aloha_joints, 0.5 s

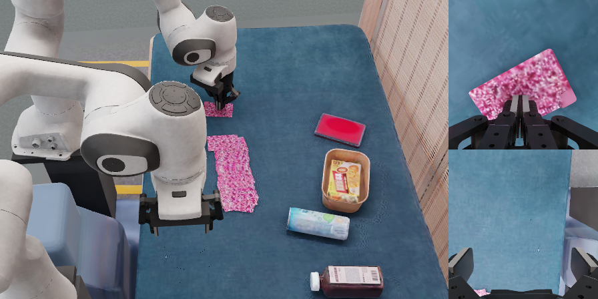R joints -1 -40 1 -154 -1 112 45, 325 -258 304, -3 -3 -100, -100 0 3, 85. L joints -4 18 11 -147 -8 165 97, 437 329 21, 0 3 -100, -80 60 2, 1. Camera 363 -760 1142, 5 63 -77, 100 -8 0
[-0.062, 0.317, 0.198, -2.567, -0.134, 2.876, 1.691, 0.02, -0.017, -0.694, 0.012, -2.686, -0.019, 1.955, 0.778, 1.00]

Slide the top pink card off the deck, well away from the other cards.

[0.031, 0.366, 0.199, -2.535, -0.134, 2.902, 1.775, 0.00, -0.017, -0.694, 0.012, -2.686, -0.019, 1.955, 0.778, 1.00]
